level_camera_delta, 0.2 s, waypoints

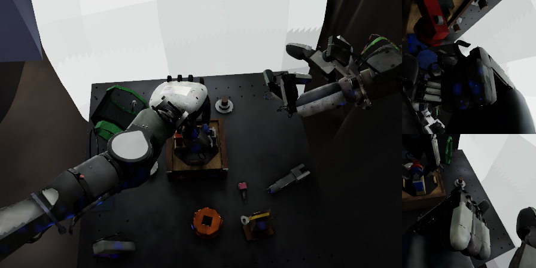R 159 536 478, -33 41 85, 65 -55 52, 45, tips 39 106 68, 42 36 74, 23 74 2, 36 73 -13, 47 71 -29. L 10 593 351, 71 70 3, -3 -1 100, 24, tips 34 -96 76, 32 -43 79, 25 -73 17, 41 -70 5, 56 -67 -8. Camera 690, 0 86 50, 100 0 0

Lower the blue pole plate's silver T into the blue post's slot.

R501500500500500500505t500499500i500501500 L500510500500500500476t500499500i500500500
